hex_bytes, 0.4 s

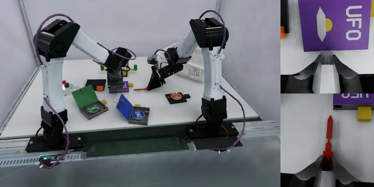R 48 576 912, -89 44 -11, -11 4 99, 16. L -122 574 887, -7 75 65, 99 0 11, 22. Camera 607, 0 56 83, 100 0 0

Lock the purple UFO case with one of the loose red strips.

7A67F18508147E8803FFF800800800800800800FFF
